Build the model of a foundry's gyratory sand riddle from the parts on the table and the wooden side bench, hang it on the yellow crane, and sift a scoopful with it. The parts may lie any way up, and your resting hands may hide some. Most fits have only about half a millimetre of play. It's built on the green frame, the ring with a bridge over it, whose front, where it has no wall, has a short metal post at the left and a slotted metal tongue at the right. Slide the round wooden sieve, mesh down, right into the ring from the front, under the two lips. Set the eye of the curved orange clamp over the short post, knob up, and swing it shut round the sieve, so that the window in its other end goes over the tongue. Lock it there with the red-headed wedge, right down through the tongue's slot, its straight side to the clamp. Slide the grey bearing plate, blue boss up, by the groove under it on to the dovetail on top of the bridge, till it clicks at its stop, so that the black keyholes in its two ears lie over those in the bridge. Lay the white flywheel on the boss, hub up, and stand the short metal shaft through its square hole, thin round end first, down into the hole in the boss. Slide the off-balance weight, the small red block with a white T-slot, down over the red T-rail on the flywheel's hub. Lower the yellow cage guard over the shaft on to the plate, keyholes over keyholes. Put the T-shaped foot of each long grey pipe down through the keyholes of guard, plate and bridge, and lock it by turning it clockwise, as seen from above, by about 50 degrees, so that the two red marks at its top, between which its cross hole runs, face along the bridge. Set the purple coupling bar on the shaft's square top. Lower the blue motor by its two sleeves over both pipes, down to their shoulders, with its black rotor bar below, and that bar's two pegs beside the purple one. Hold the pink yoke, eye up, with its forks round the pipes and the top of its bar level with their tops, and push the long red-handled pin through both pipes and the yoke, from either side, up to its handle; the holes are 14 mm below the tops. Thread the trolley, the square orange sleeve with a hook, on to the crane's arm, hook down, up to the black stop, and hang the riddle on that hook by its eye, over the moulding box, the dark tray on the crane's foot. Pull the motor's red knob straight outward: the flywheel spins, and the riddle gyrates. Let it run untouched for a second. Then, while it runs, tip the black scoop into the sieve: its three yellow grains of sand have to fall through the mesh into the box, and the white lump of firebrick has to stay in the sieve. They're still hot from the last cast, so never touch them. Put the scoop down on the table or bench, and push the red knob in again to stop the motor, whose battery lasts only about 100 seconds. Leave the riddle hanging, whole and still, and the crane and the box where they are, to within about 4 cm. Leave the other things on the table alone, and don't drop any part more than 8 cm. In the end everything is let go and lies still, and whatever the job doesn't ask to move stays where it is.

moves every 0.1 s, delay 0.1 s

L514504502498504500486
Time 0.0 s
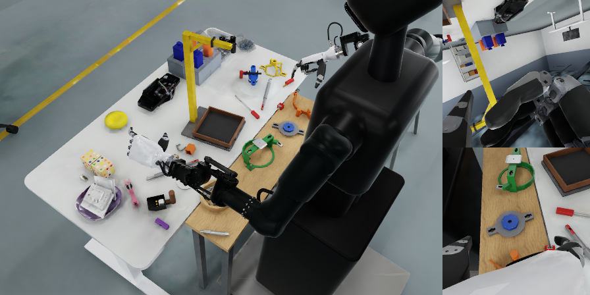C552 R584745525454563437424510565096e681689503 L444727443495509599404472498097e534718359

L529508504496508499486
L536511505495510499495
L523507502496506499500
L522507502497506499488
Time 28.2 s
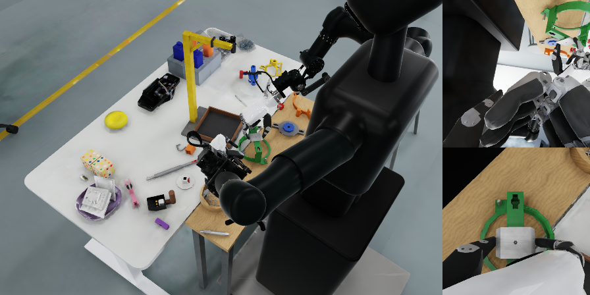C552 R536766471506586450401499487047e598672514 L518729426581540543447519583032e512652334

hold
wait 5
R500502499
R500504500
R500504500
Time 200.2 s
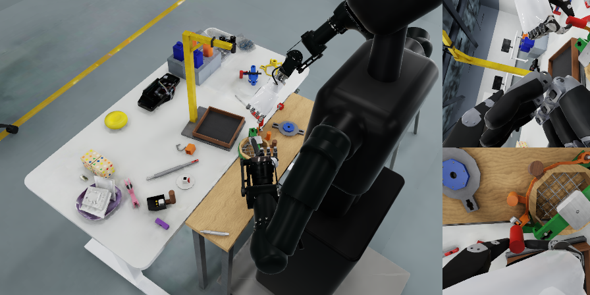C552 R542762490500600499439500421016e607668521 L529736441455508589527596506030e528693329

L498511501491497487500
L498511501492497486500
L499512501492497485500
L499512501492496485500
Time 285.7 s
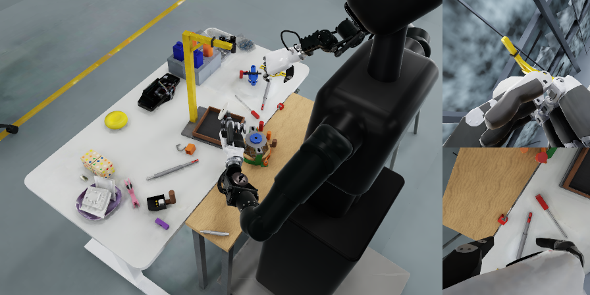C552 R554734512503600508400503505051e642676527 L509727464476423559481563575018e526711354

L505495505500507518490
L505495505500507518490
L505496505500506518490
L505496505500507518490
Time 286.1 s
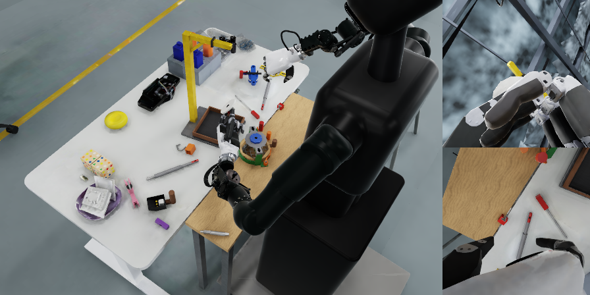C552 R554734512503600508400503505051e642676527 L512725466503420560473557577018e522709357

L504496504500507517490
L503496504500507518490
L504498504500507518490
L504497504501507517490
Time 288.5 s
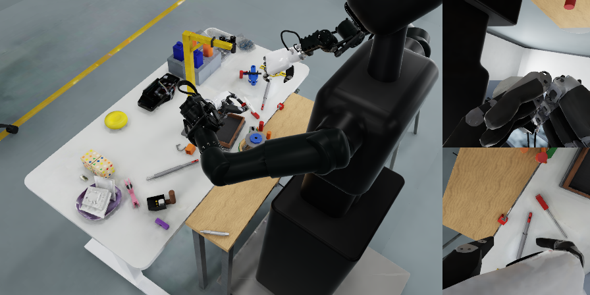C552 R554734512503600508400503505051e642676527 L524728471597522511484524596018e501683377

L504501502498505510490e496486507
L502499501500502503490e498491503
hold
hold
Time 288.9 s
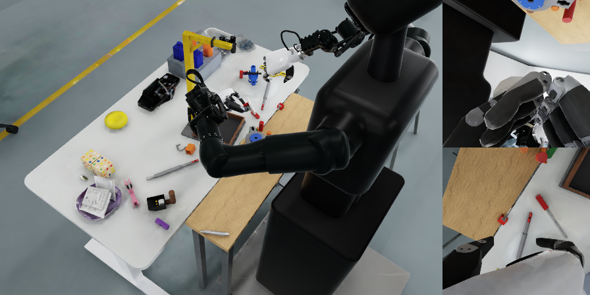C552 R554734512503600508400503505051e642676527 L525728471594534504487524596017e500679380

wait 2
L500500500500497493490
L500500499501494486490
L498503498501493483490
L498502498501492482490
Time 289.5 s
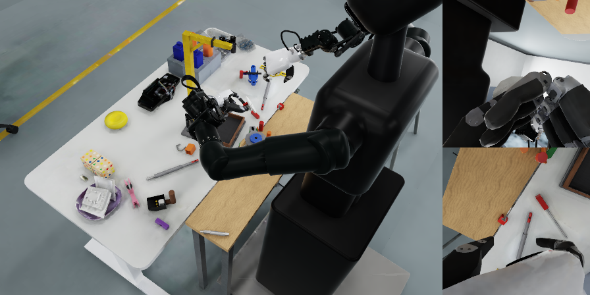C552 R554734512503600508400503505051e642676527 L525728471597521510485525596017e501681379

L499502499501492482490
L499502499501493482490
L499502500501493482490
L499502500501493483490
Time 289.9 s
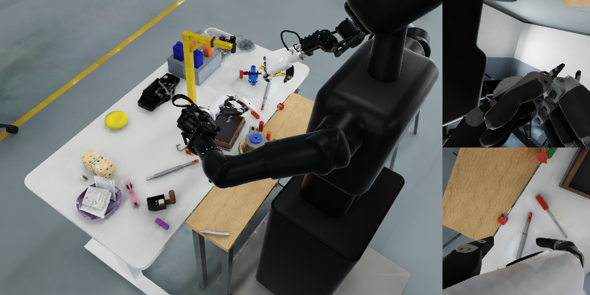C552 R554734512503600508400503505051e642676527 L524728471598496521481527594017e503687377

L500502499501493483490e504509498
L500501499501493482490e505509498
L499504499500493483490
L500503499500493483490
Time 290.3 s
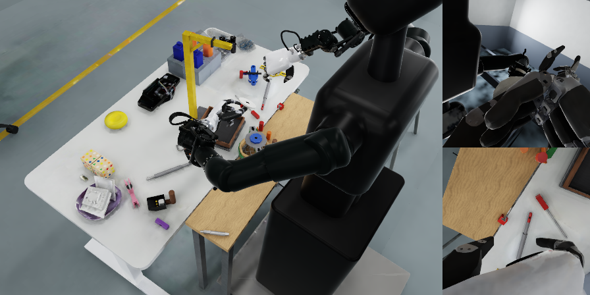C552 R554734512503600508400503505051e642676527 L523727471591471530478530593017e505691376

L500502499500496490490
L501502500500499497490
hold
hold
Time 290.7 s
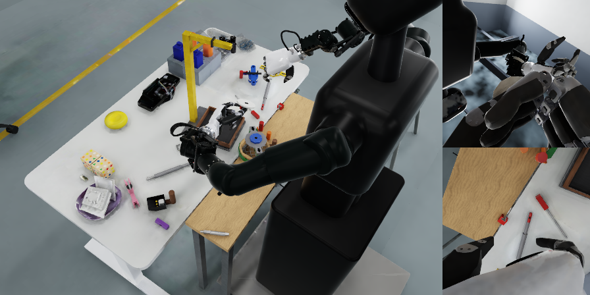C552 R554734512503600508400503505051e642676527 L523728471585461535478533592017e507695375

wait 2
R491486487498498503510
R481472475497495506510
R481475477498495507513
R488486484499497505510
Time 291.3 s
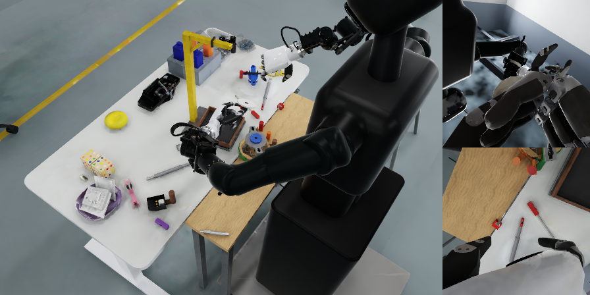C552 R550728507498600506400498502059e639676527 L523728471585461535478533592017e507695376

R492492488498498503506
R491492488498497503500
R491492489499497503500
R491492489499498503500
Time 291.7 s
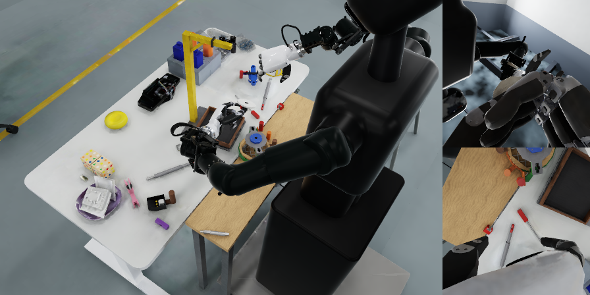C552 R547724502494600503400494498064e637677527 L523728471585461535478533592017e507695376

R491491488499498504500
R494494492499498502500
R493495492499498502510
R492494490499499503510
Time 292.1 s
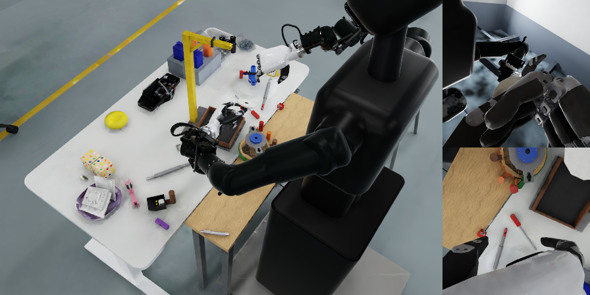C552 R544722498491600501401491496066e635678527 L523728471585461535478533592017e507695376

R491493488498498504507
R491494487498497504500
R491494488499498503500
R491494488499498503500
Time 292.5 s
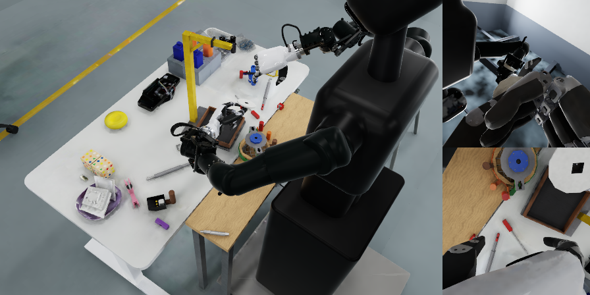C552 R541720494486599499401486494071e633679526 L523728471585461535478533592017e507695376

R490493487498497504500
R493495492499498503500
R494496493499499502500
R492496490499499503500
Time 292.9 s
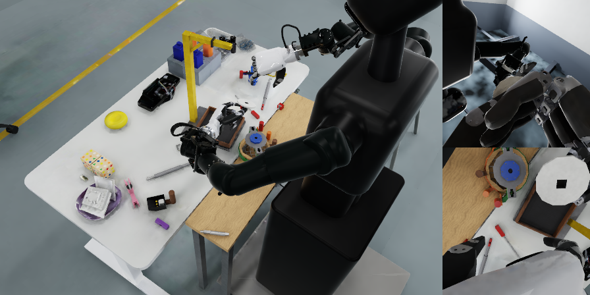C552 R539718490482598497402482492071e630681526 L523728471585461535478533592017e507695376

R490496488498498503500
R491496487498497503500
R491496488499497503500
R491496488499498503500e493513495
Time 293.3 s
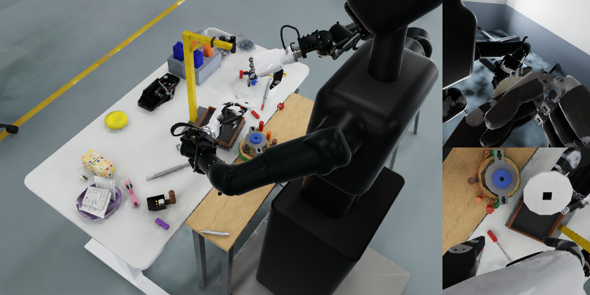C552 R535717486479597494403478490071e627682525 L523728471585461535478533592017e507695376

R492496488499498503500e493514494
R496501489498498502500
R495501492
R495502492499499501500
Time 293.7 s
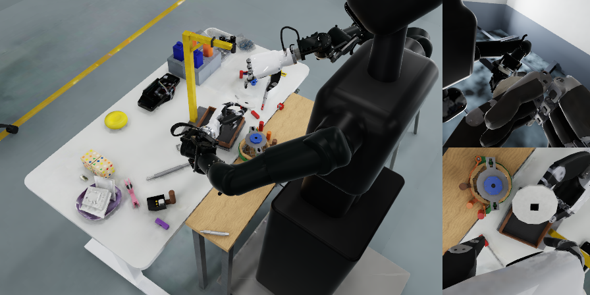C552 R532715482475596492404474488071e625686523 L523728471585461535478533592017e507695376

R495502492499498502500
R495501493498498502500
R496502494e498512494
R496502494499499501500e497514493
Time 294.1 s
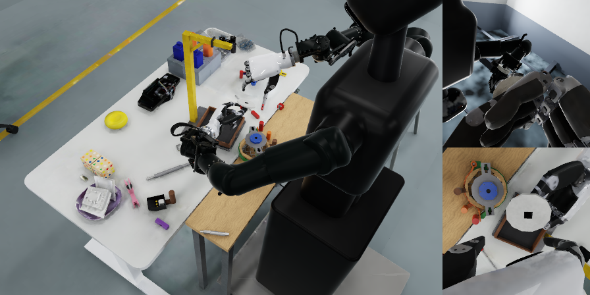C552 R530716479472596491405471486071e624687522 L523728471585461535478533592017e507695376

R497504492
R497502494499500501500
R497500496
R498501495499499501500
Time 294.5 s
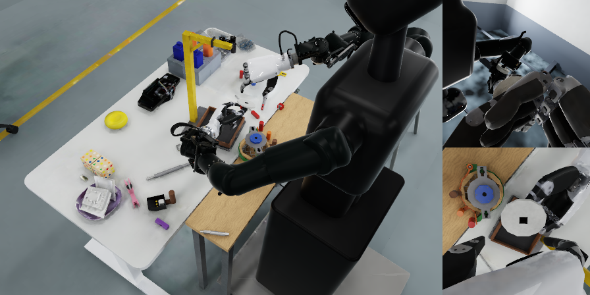C552 R529716477471595489406470486071e623691520 L523728471585461535478533592017e507695376

R497501496
R497502496499499501500e500509495
R497501496e500510495
R499503495
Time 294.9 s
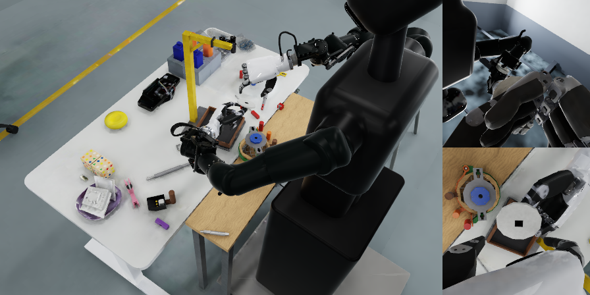C552 R528716476470595488406468485071e622693519 L523728471585461535478533592017e507695376

R497501496499499501500
R497501496
R498502496500499501500
R497501496
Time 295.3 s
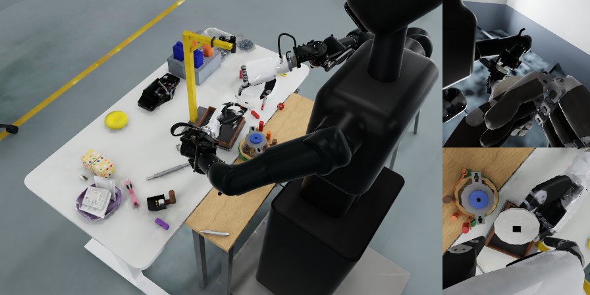C552 R527717474469594487407467484071e622694518 L523728471585461535478533592017e507695376

R498501498
Re500505497
Re501505498
R501501499
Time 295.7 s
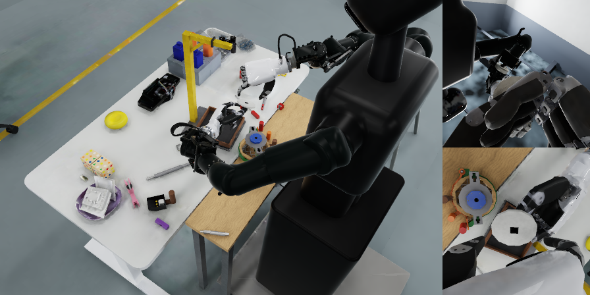C552 R526717474468594487407466484071e622695518 L523728471585461535478533592017e507695376

hold
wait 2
R499503499
R498506499
R498508498
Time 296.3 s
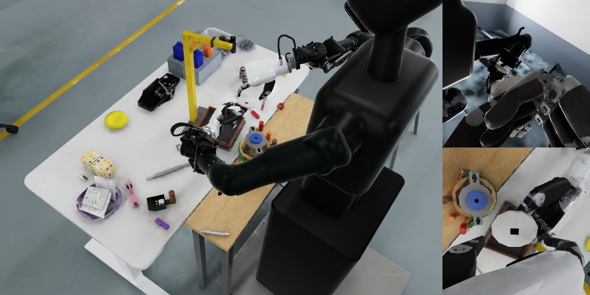C552 R526717473468594487407466484072e622696517 L523728471585461535478533592017e507695376

R499506499499500499500
R499505499
R499505499
R499506499
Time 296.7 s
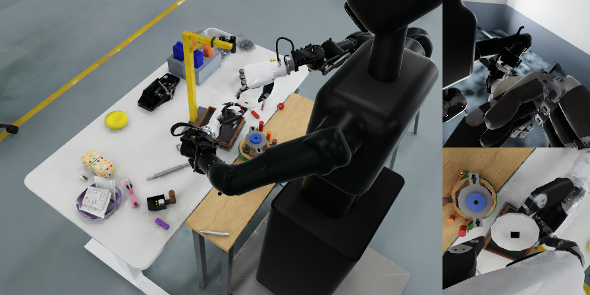C552 R526720473469594487407467484072e622696517 L523728471585461535478533592017e507695376

R499506499
R499505499
R499504499
R499505499
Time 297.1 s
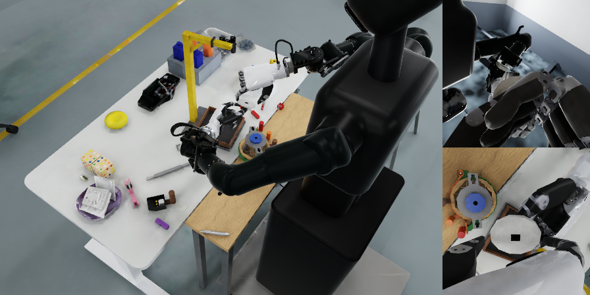C552 R525721473469594487407467484072e621697516 L523728471585461535478533592017e507695376

R498505498
R498505498e499496502
R499505499e499495503
R498502502
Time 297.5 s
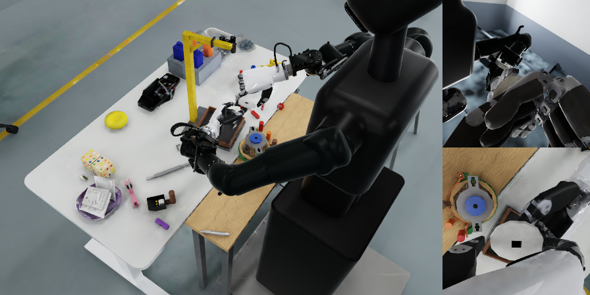C552 R525724472469594486407467484072e621697516 L523728471585461535478533592017e507695376

R498503501
R498502500500500500460
R499501500500499500460
R500500500500499500460
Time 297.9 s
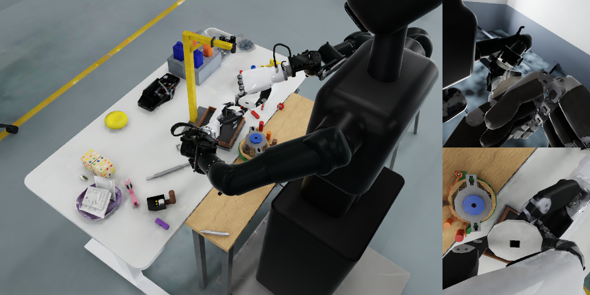C552 R524725472469594486407467484063e621696517 L524728471585461535478533592017e507695376

R500500500500500500460
R500500500500500500460
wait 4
L500500499500500500520
L501500499500500500520
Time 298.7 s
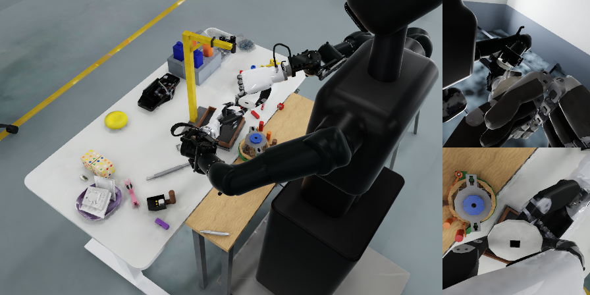C552 R524725472469594486407467484063e621696517 L524728471585461535478533592017e507695376

L494503497500500500515
L488507494
L487507495
L494504498
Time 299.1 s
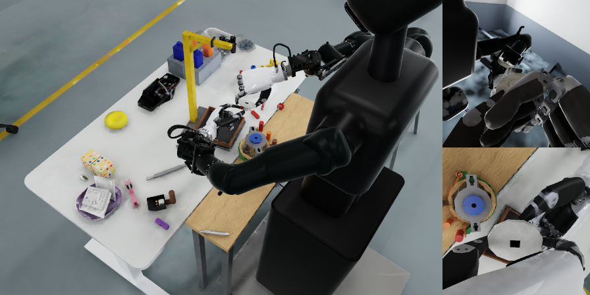C552 R524725472469594486407467484063e621696517 L520729469585461535477532592027e507695376

L496504498
L496504497
L494504497
L494504498
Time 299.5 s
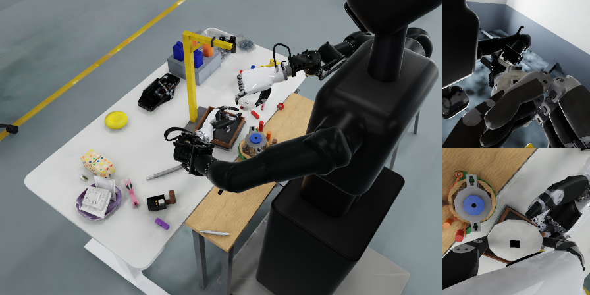C552 R524725472469594486407467484063e621696517 L518730468585461535477532592027e507695378

L495504498
L495504498
L497503498
L499502499
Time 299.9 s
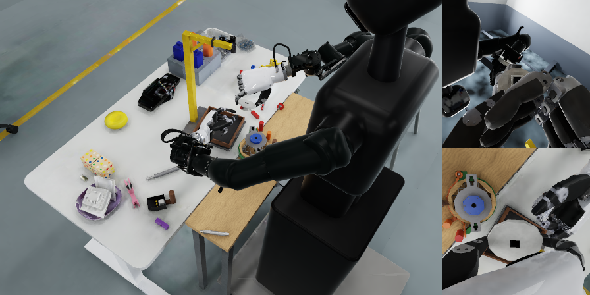C552 R524725472469594486407467484063e621696517 L515731467585461535477532592027e507695380

hold
hold
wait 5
R501493499493503497490
R502486498487506494490
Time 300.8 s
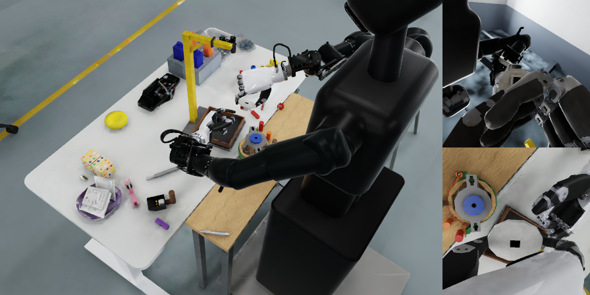C552 R524724472470594484406468485063e621696517 L515732467585461535478532592027e507695380

R503486496485507494490
R504490495484507494490
R504492496483507494490e499517487
R504493496484507494490e498517486
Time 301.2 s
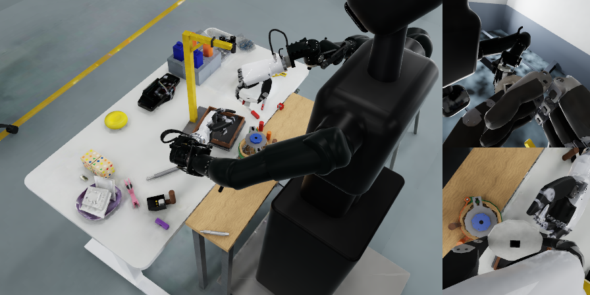C552 R525718472475591467403474502063e620699514 L515732467585461535478532592027e507695380

R505496494483507493490
R504494495483508493490
R503494496484508493490
R503494496484507494490e503489511
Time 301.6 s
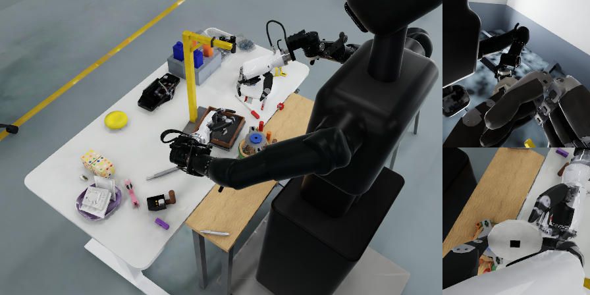C552 R527715471479583448403486518063e619702512 L515732467585461535478533592027e507695380

R504495495483507493490e507415555
R501489514488511494490e505413548
R496481522489513496490e505444524
R498485512488511496490
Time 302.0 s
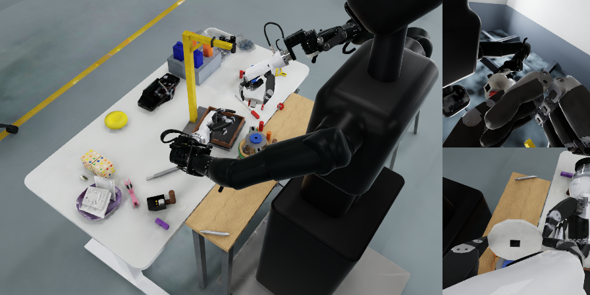C552 R529713467482569430404503528063e620684523 L515732467585461535478533592027e507695380

R502491502486508494490
R503494500485508494490
R502494501485508494490
R503495501485508494490
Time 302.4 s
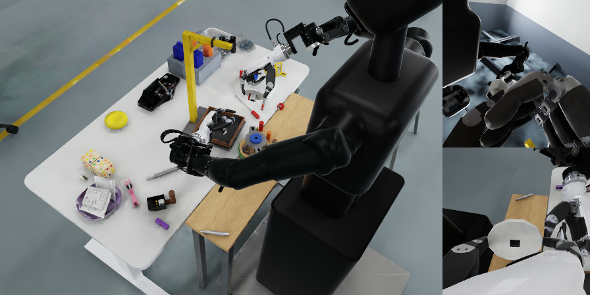C552 R530710468478554419409519537063e622678525 L515732467585461535478533592028e507695380

R502494501485508494490e506491503
R503495500484508494490e506490503
R502494501485508495490
R502495501485508494490
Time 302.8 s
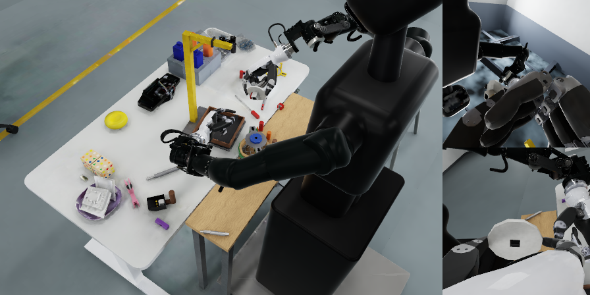C552 R531707468472536411416536541063e625675526 L515732467585461535478533592028e507695380

R503497500484508493490
R504498500484508493490e507493502
R504499500484508493490e507490503
R502494502486508495490
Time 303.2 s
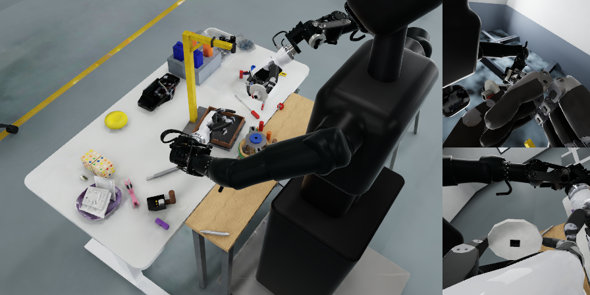C552 R533706467465517408426555539063e627675526 L515732467585461535478533592028e507695380

R503497499485508494490
R504499498484508494490
R504499498484508493490e507494502
R505500499484508493490e507491502
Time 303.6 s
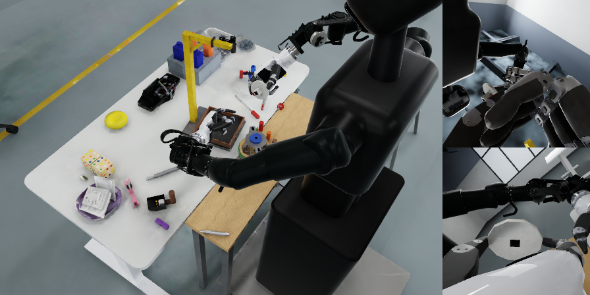C552 R534704466455500411435569532063e630676527 L515732467585461535478533592028e507695380

R502495501486508495490
R504499499485507494490
R504501498484507494490
R504502498483508493490e508502500
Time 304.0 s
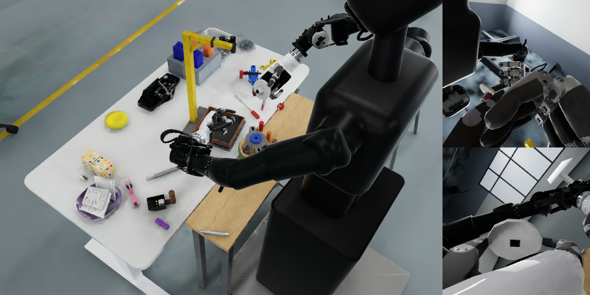C552 R535703466445485418445581522063e633675527 L515732467585461535478533592028e507695380

R504504498486506494490e506499500
R503503500491505497490
R503504499492504497490
R503506499492503496490
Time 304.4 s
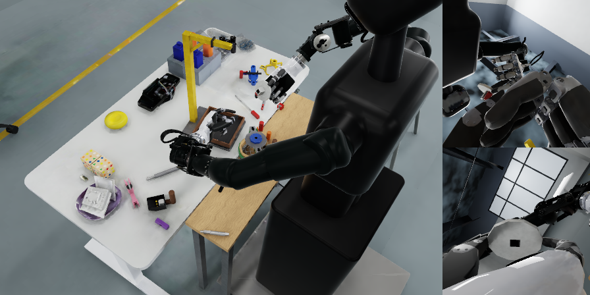C552 R536703465437475427452587511063e635676527 L515732467585461535478533592028e507695380

R501503500496502498490
hold
hold
hold
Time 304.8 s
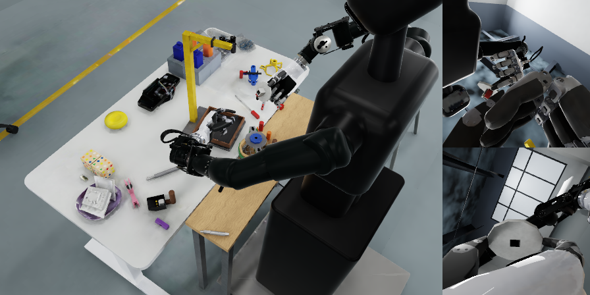C552 R537705465434473430455589508063e636678527 L515732467585461535478533592028e507695379

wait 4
L494490484506498502500
L488479467512496505500
L487476463515494506500
L493475468515494506500
L501474480516493505500
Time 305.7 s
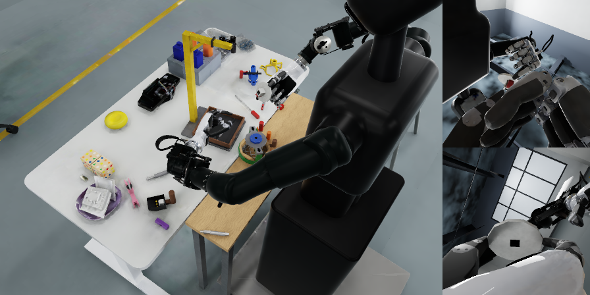C552 R537705465434473430455589508063e636678527 L512724456586461532471515595028e507695367

L507474489516493505500
L519475501516494505500
L525475509515495506500
L524481511511497504500
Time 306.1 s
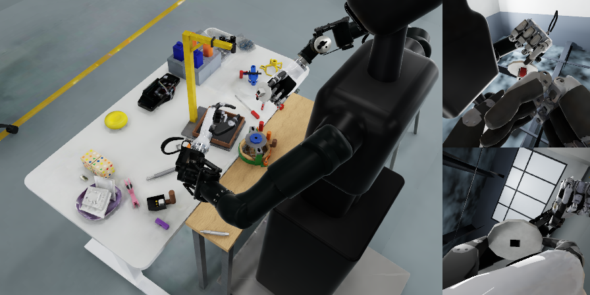C552 R537705465434473430455589508063e636678527 L517714454587462531463490592028e514701356

L517488509507498502500e517518499
L512493507504498501500e517518501
L508493506504498500500
L507495505503499501500
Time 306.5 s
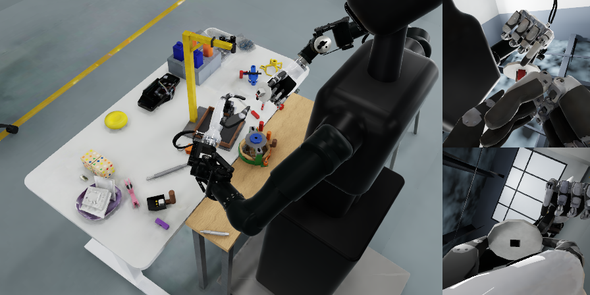C552 R537705465434473430455589508063e636678527 L523709457587462530460480590028e519706355

L506496504503499501500
L506496504e509509501
L506496504502499500500e511510502
L505496503503498500500
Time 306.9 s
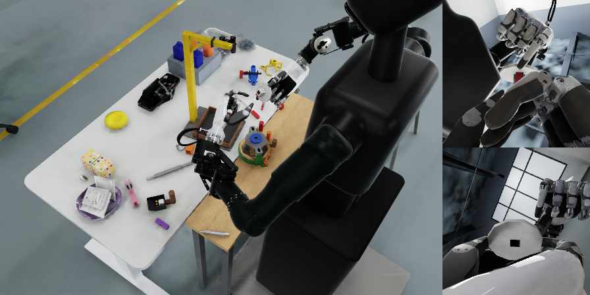C552 R537705465434473430455589508063e636678527 L526707459588462530460477589028e521708356

L504497503
L502498501
hold
hold
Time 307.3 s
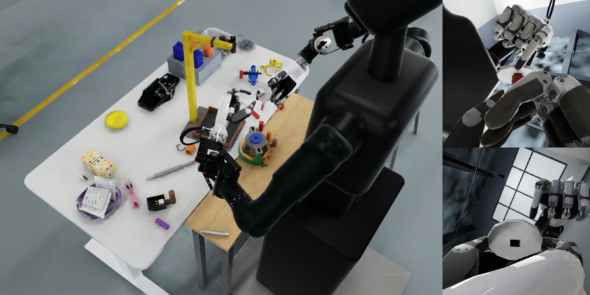C552 R537705465434473430455589508063e636678527 L528706460587461530459475588028e523710356

hold
L504498502
L509496503
L511495503499500499500
L510495502
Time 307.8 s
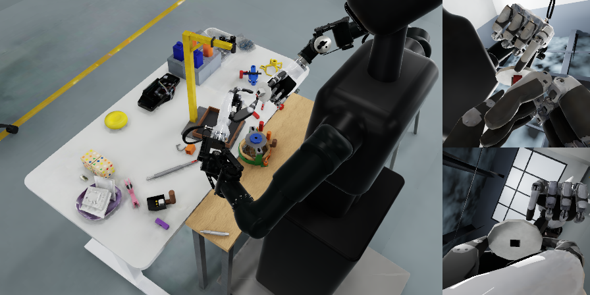C552 R537705465434473430455589508063e636678527 L530705461587461530459475588028e524710356

L508496502e509507500
L504498501e509507501
L504498501
L506498502
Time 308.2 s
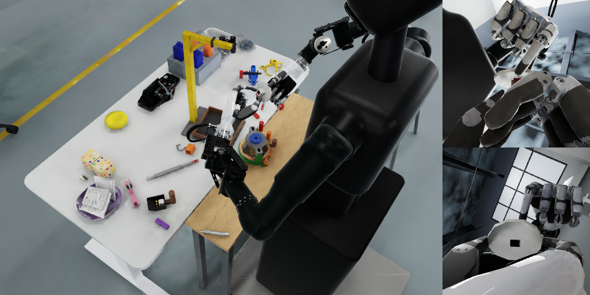C552 R537705465434473430455589508063e636678527 L532704462587461531458476588028e527712355

L507497502
L506497502
L503498501500500500470
L501500500500500500470
